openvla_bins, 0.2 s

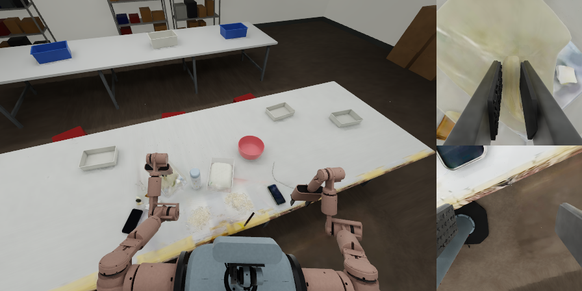R 490 351 1119, -1 65 76, 100 5 -2, 82. L -370 202 1278, -1 40 91, 100 2 1, 14. Camera 1206, 2 -65 -76

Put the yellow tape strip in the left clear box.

128 128 128 128 128 128 254 128 131 133 128 128 128 35
